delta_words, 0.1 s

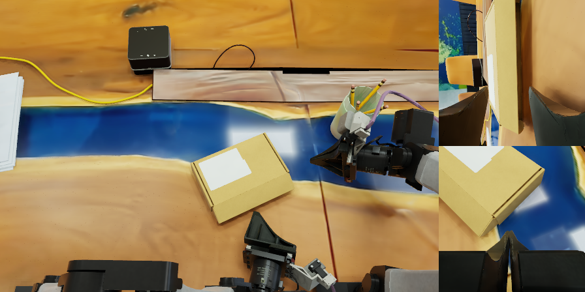R 221 634 296, -87 36 33, 37 3 93, 0. L 92 680 163, 29 26 92, 10 95 -30, 47. Camera 729, 1 89 46, 100 -1 0

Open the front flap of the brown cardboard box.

R left 4 up 4 tipaway 1 ccw 1 tipleft 1 L right 7 up 6 near 4 tipaway 1
